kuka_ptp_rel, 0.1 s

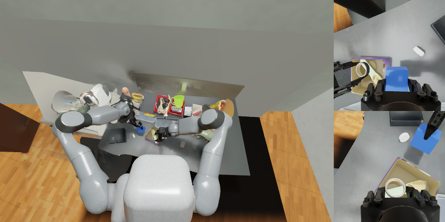R joints 41 73 -121 98 76 -1 -9, 401 36 53, 2 49 -87, 99 11 8, 47. L joints -46 -56 115 -86 53 -45 -7, 462 159 114, -14 -29 -95, 42 85 -32, 49. Camera 42 -46 1295, 44 -1 -90, 2 -100 2

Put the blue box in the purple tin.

R: PTP_REL {A1 -0.23, A2 0.61, A3 1.00, A4 -1.72, A5 -2.98, A6 -0.80, A7 -3.50}
R: GRIP(2.0)
L: GRIP(7.1)
